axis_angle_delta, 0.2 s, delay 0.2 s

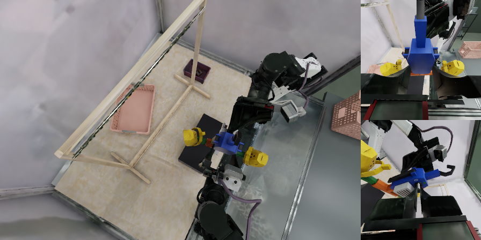R 127 15 496, -11 99 -9, 39 13 91, 8. L 124 83 455, 11 -99 -2, -99 -11 0, 62. Camera 206 209 1007, 14 -27 -95, -89 -46 0

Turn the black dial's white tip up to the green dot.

right position: 0.2 0.1 0.2; rotation: -0.12 0.99 -0.08 35.9; gripper: 0.2
left position: 0.0 0.0 0.1; rotation: -0.46 -0.89 0.03 0.2; gripper: 2.2
